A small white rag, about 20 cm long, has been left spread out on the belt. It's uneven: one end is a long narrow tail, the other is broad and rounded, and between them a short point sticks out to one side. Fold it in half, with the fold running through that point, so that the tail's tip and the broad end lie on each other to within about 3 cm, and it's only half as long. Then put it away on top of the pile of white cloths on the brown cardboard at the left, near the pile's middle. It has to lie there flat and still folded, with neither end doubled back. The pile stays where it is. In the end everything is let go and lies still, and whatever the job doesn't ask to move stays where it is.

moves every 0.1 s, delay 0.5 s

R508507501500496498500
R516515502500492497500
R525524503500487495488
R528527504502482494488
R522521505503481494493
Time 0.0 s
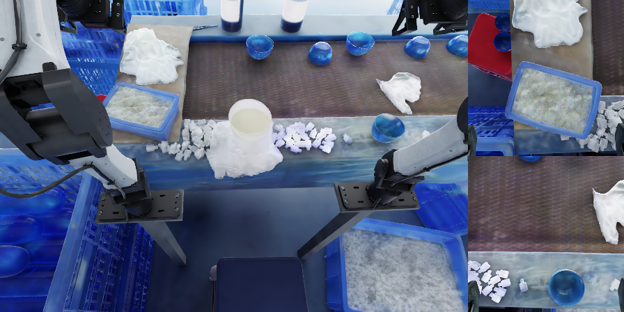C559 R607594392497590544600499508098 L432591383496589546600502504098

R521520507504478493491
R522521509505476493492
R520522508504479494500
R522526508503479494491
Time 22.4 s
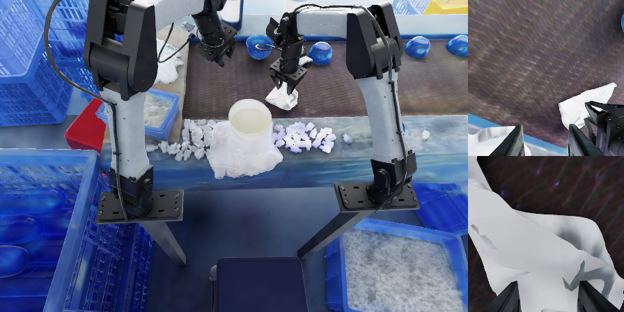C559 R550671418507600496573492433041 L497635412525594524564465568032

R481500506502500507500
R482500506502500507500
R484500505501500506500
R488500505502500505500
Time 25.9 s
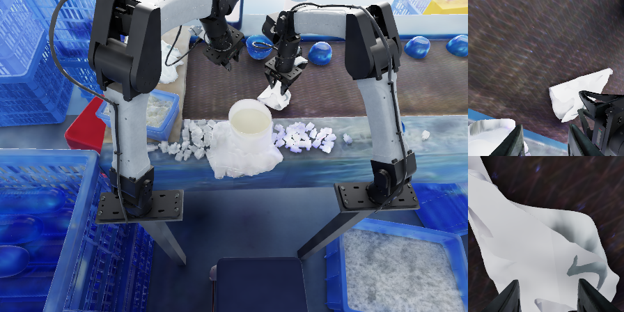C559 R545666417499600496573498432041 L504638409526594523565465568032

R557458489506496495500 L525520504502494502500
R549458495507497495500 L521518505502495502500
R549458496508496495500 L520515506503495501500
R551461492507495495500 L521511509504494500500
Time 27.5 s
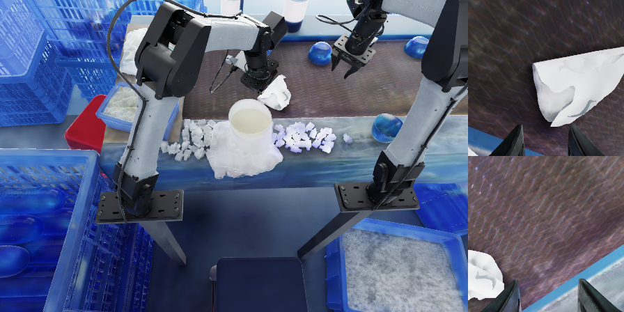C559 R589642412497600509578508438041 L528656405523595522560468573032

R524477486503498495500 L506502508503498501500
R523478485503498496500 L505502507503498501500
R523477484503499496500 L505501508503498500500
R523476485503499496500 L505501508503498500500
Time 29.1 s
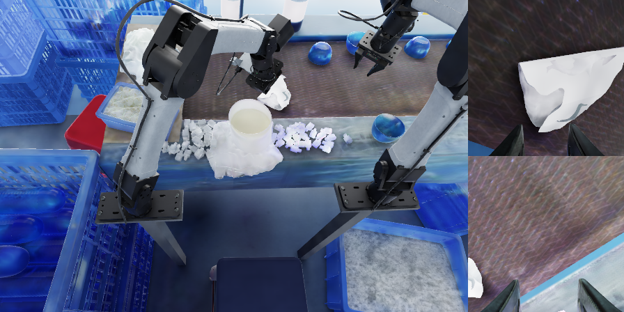C559 R602636408498599513581509442041 L531657408522594527557465574032

R500502503
R500502503
R500502503
R500502502
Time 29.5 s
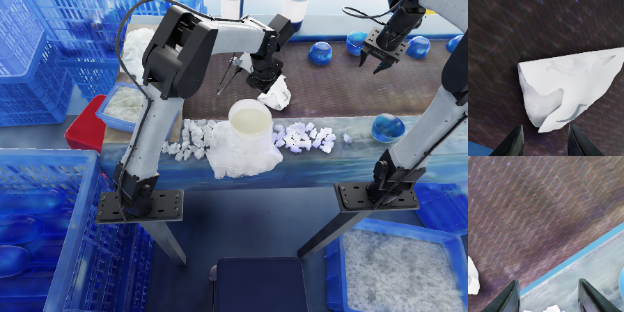C559 R603633407500599514581508442041 L531657408522594527557465574032

R500502502
hold
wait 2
R499499501
hold
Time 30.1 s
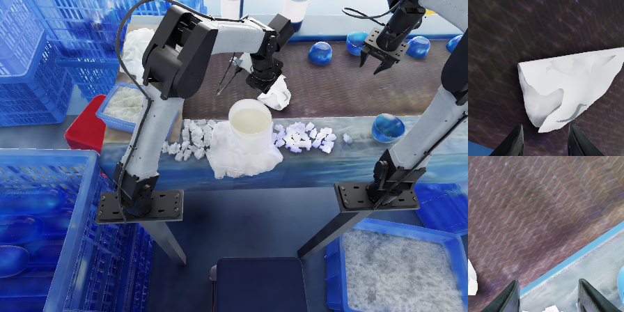C559 R603634407501599513581507442041 L531657408522594527557465574032

L499509502
L497519504
L495529506
L492535505498500501500
L491531503
L493524501
L496518499
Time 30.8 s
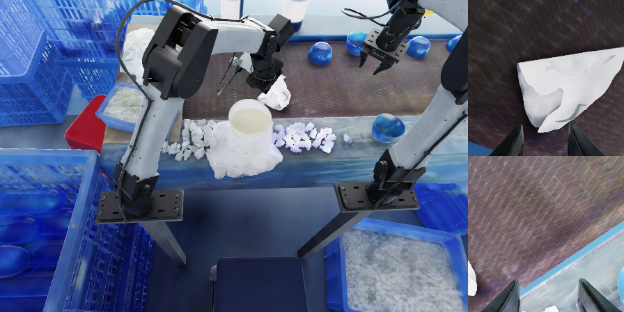C559 R603634407501599513581507442041 L531657408523593528557464574032

L497517497
L496520497
L496522496
L495521496
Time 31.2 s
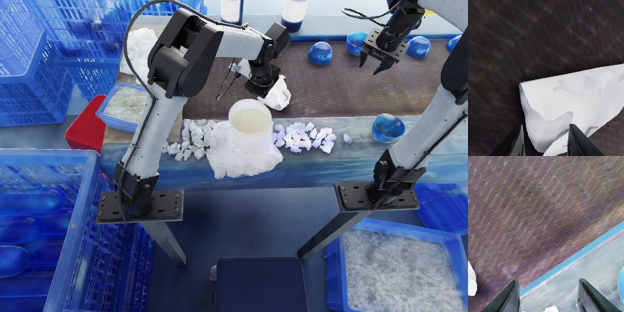C559 R603634407501599513581507442041 L530665410522594527556465575032

L496519495
L496517495
L496517496
L495517495
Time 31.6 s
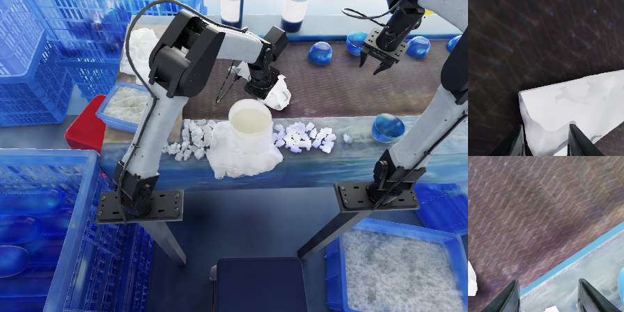C559 R603634407501599513581507442041 L530668411522593528556464575032

L495516495498501501468
L495513494498501501468
L495512495498501501485
L494512493497501502487
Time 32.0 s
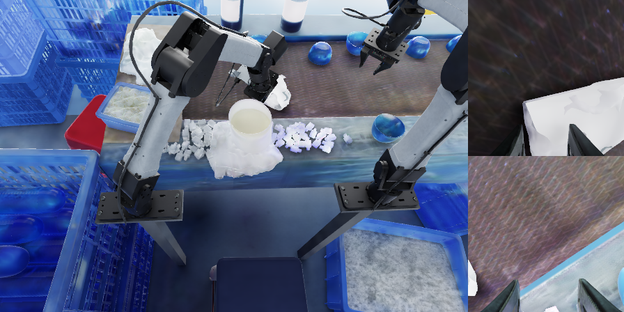C559 R603634407501599513581507442041 L530671411522593528556464575032

L494512493497501502487
L493512493497501502487
L493512493497501502490
L494510493497501502490
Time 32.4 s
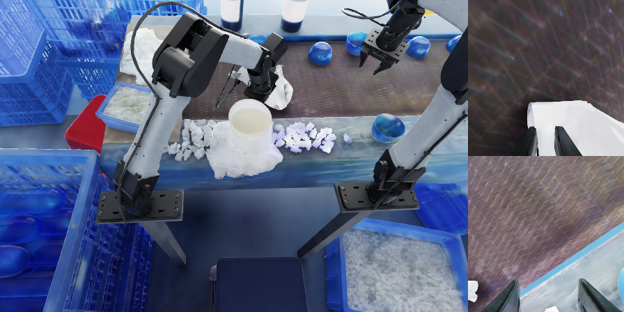C559 R603634407501599513581507442041 L531672411523593529556463574014

L493509493497501503490
L493508493497501503490
L494508493497501503490
L494507494497501503490
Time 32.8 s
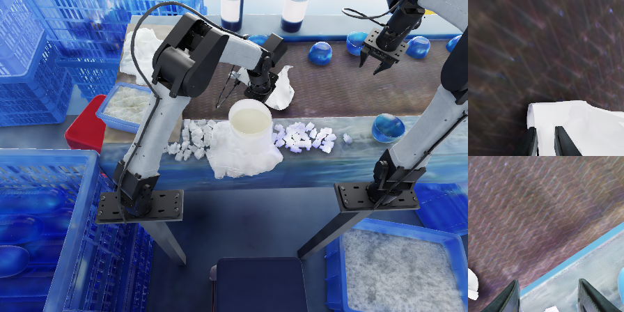C559 R603634407501599513581507442041 L531673411524593530555462574014

L494507494497501503490
L494507494497501503490
L495507494497501503490
L494507494497500503490
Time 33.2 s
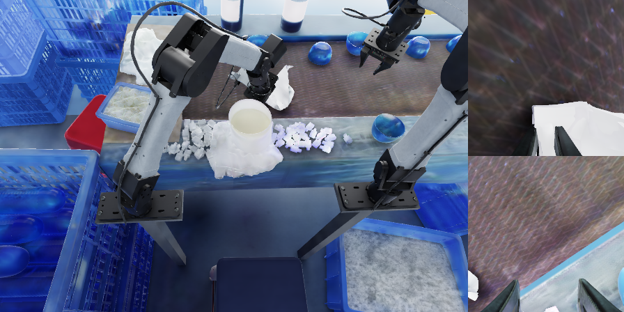C559 R603634407501599513581507442041 L531673411524592529556462574014

L495507494498500503490
L494507494497500503490
L495507494497500503490
L495507494497500503490
L494507494497500503490
L496499496498500503490
L497492497498500503490
L495482497498500503490
L494473497498500502490
L490461499
L488450501
L484439505502498498490
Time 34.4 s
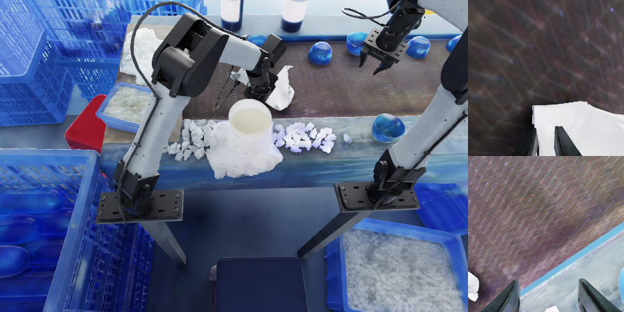C559 R603634407501599513581507442041 L531673411525592529556462574013

L484428511506498496490
L495432515509499493490
L504441516510500492490
L510454514509500492490
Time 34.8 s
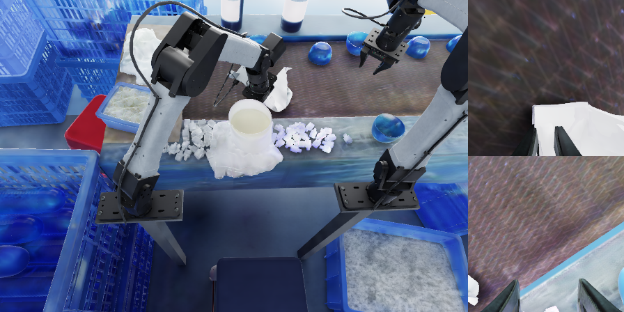C559 R603634407501599513581507442041 L527672408519596523559470575013

L513462513508500493490
L513462514509500493490
L514462515509500492490
L513465514509500493490
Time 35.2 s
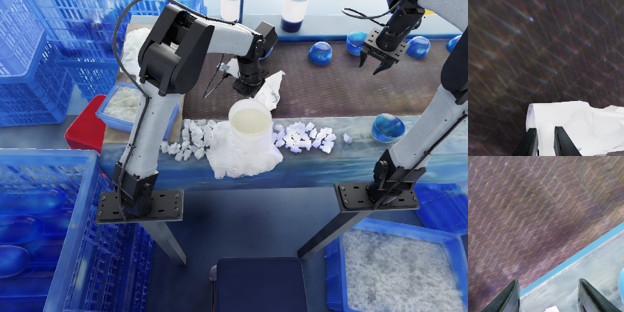C559 R603634407501599513581507442041 L520663408517596521558473577013

L510471510507500494490
L507483507505500496490
L503495503
L501504500
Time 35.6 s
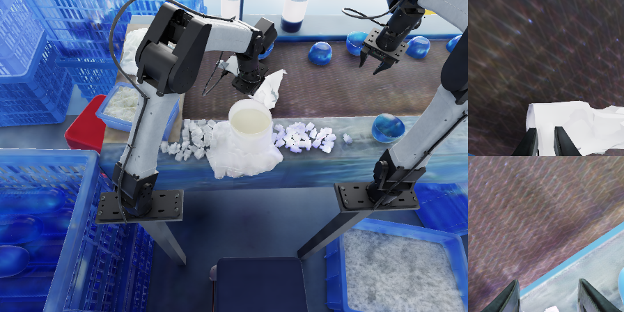C559 R603634407501599513581507442041 L520661408518596522558472577013

L500506499
L500506499
L499506499
L499506498
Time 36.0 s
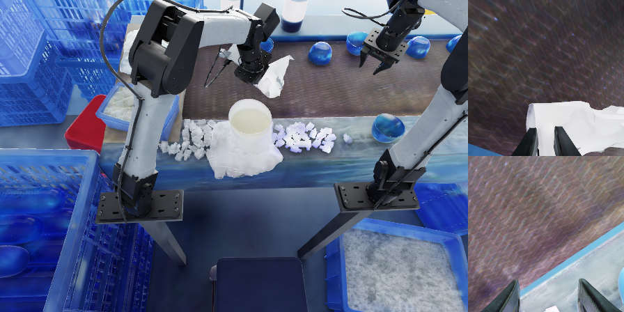C559 R603634407501599513581507442041 L523652411523593528556464574013

L499506498
L499506498
L498506498
L498506498
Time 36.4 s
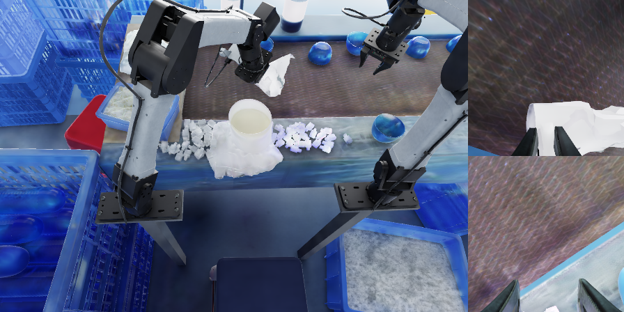C559 R603634407501599513581507442041 L523652412523593529556463574013

L499505498
L499504499
L499503499
L499503500
L493496500
L486489502
L471479505
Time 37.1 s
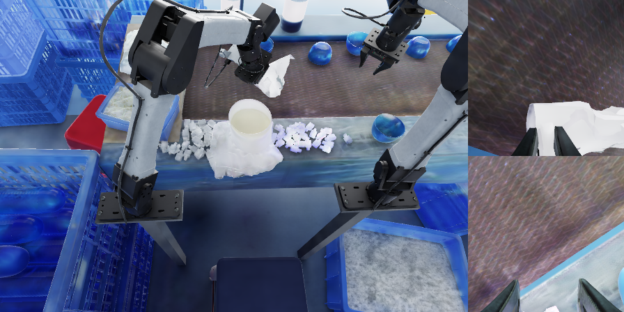C559 R603634407501599513581507442041 L523653411523593528556463574013

L457469508
L450463510502500500490
L452459510503501499490
L462464506503503499490
L465471505502504500490
L464476505501504500490
L465477505502504500490
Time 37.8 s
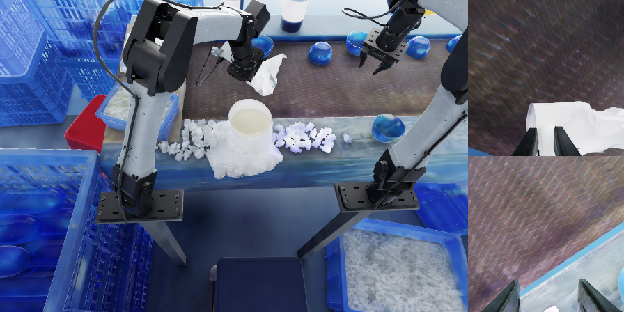C559 R603634407501599513581507442041 L512650415522594527554466577013

L462474508503503499490
L461472509504504499490
L465473508503504499490
L464474509503504499490
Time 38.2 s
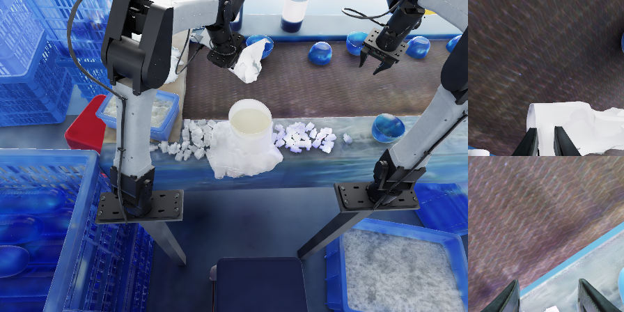C559 R603634407501599513581507442041 L500644418522594528553465577013

L464473511504504499490
L468474512505504499490
L465476513505504499490
L464479513504504499490
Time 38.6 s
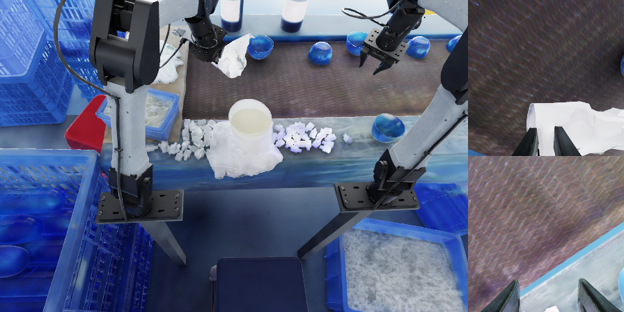C559 R603634407501599513581507442041 L487642421522594527552465578013

L466481513504504499490
L464486513503504500490
L463493513502504500490
L467497512500504500490
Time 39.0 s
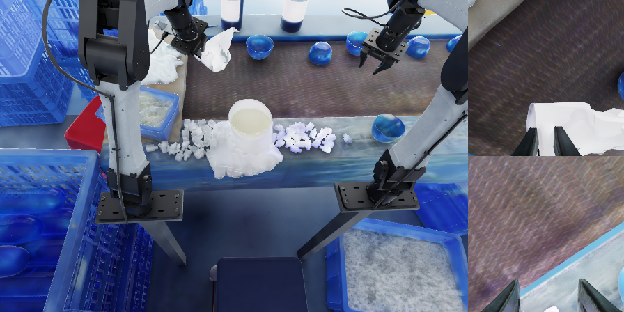C559 R603634407501599513581507442041 L475640425522593528552464578013

L465500512500504500490
L464500512501504500490
L467499511501504499490
L465500512501504499490
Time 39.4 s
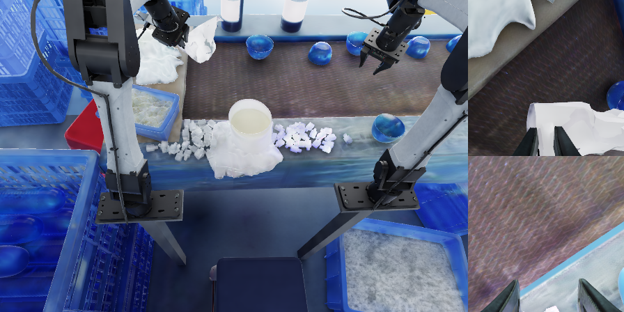C559 R603634407501599513581507442041 L463635429523592532551461576013

L464501513501504499490
L468502512501504500490
L466505511501504500490
L466507510501504499490
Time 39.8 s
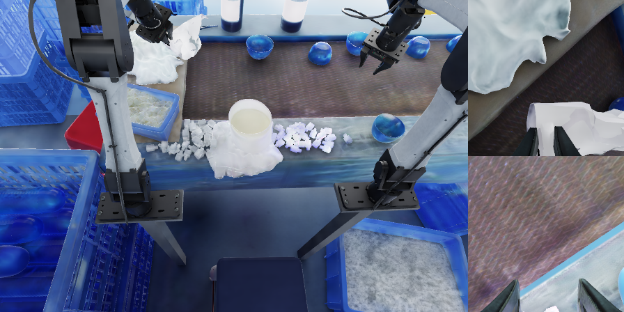C559 R603634407501599513581507442041 L450637433523592531551461577013

L468507510501504499490
L469511509501503499490
L473512508501503499490
L478511507501504499490
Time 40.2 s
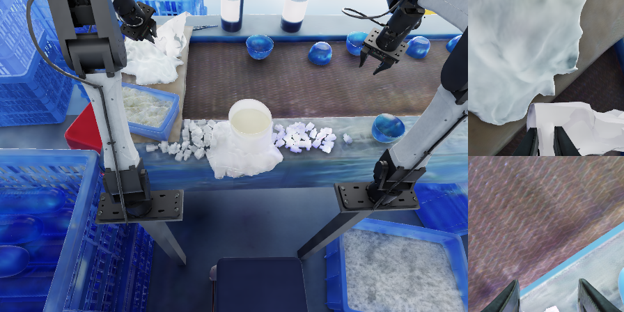C559 R603634407501599513581507442041 L438639437523592532551460577013

L481509507501504499490
L488504505501503500490
L492504503501503500490
L495504501501503500490
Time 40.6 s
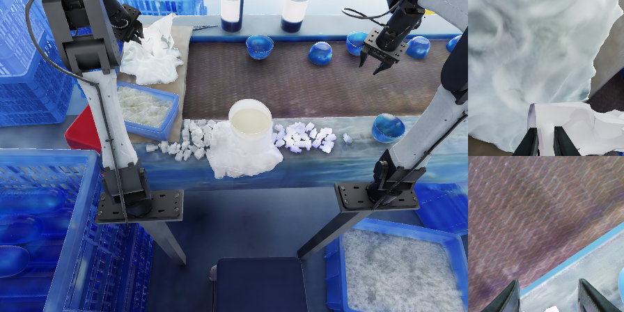C559 R603634407501599513581507442041 L427644440524592532550460577013

L494505501502503499490
L494505501
L494508501
L495510501
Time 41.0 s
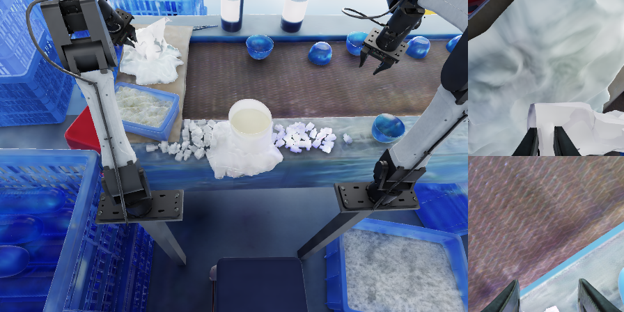C559 R603634407501599513581507442041 L422647442524592532551460576013

L495511501
L495512501
L495511501
L496508501
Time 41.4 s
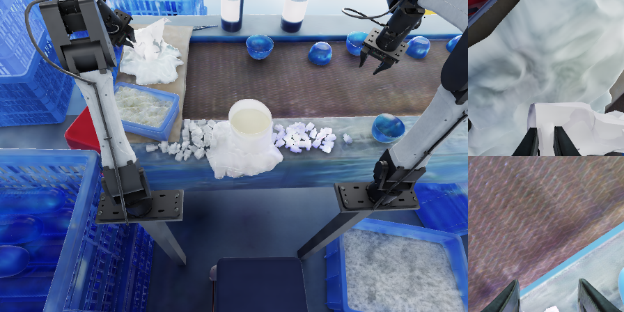C559 R603634407501599513581507442041 L421648442525591533551459575013

L497505501
L498504501
L499504501
L499504501
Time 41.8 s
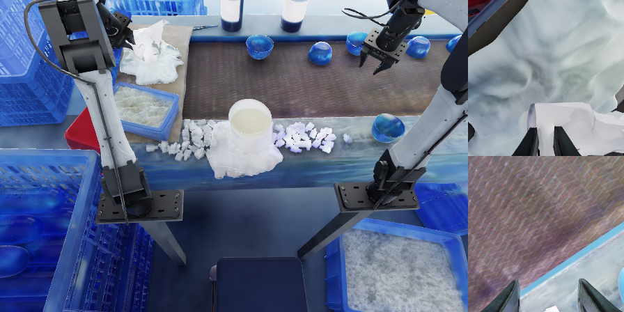C559 R603634407501599513581507442041 L420650442525591533552459575013

L499503500
L499502500
hold
hold
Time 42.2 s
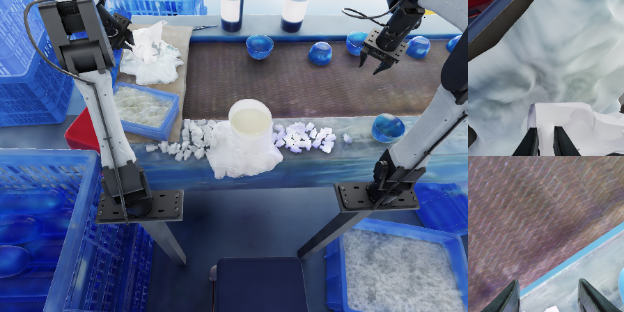C559 R603634407501599513581507442041 L420651442525591533552459575012

hold
hold
L500503500495500503490
L500505500491500506490
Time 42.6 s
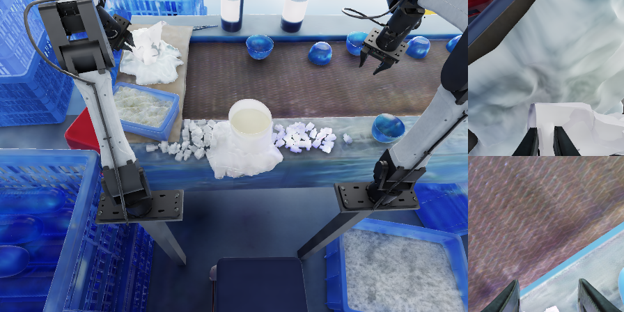C559 R603634407501599513581507442041 L419652442526591533552458574012

L500505500489499509490
L501504496487499510490
L503500492489499508522
L502498491492499505522
L501500489493498503517
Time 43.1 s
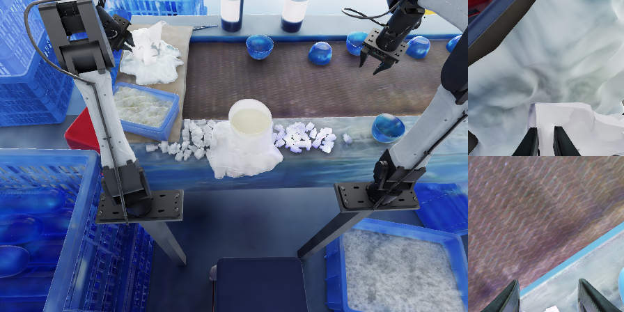C559 R603634407501599513581507442041 L419653443526591531552460575012

L499499492495498503500
L499498495497498503500
L498497496497498503500
L498486496500498501500
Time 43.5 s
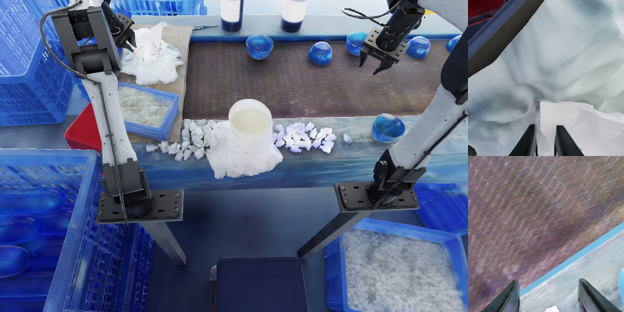C559 R603634407501599513581507442041 L419654444520595525556468577033

L498475496502499499500
L500463491504499500500
L503449487507499501500
L505437484509498502500
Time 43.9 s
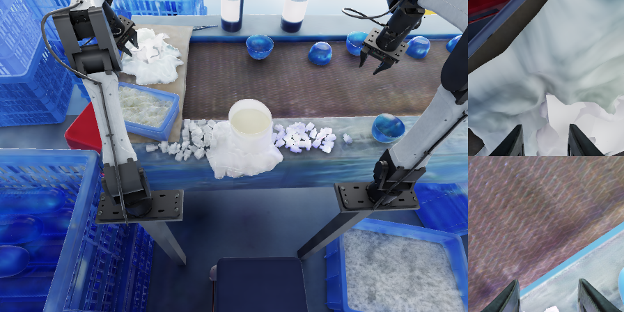C559 R603634407501599513581507442041 L419654442519596521556472578033

L505427484512497503500
L504425487514497504500
L504432485512497504500
L502454490508498503500
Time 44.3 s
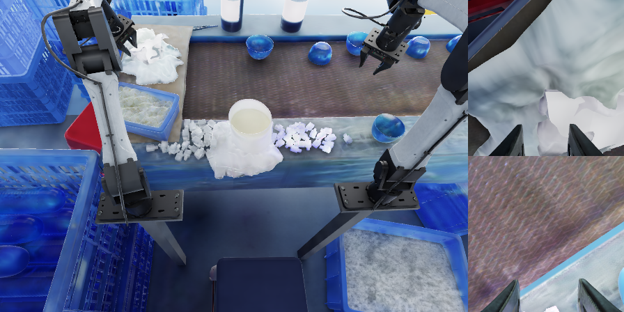C559 R603634407501599513581507442041 L419652440519596519555473579033

L501473493505499502500
L501488495
L501491496
L501490496
